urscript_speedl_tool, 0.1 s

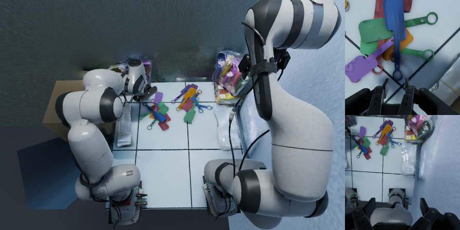R 293 569 462, 0 100 -1, 100 0 7, 90. L -201 1114 721, 0 100 0, -72 -1 -69, 36. Camera 1183, -1 88 48, 100 1 0

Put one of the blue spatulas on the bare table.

speedl(in_tool([-0.006, 0.000, 0.001, 0.00, -0.02, 0.01]), a=5) # right
rq_move(0) # right
speedl(in_tool([0.143, -0.010, 0.076, 0.02, 0.01, -0.08]), a=5) # left
rq_move(152) # left
